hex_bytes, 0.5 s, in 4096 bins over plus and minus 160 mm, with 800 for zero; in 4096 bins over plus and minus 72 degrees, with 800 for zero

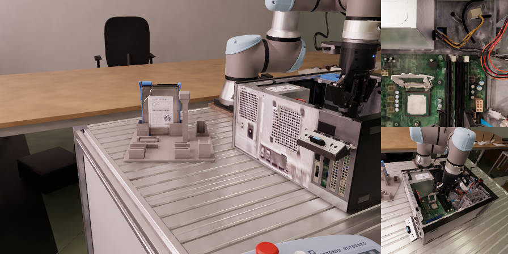R 372 246 791, 0 100 0, 88 0 48, 21. Camera 357, 0 33 95, 100 0 0

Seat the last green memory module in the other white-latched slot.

6947593CD7FD804800470
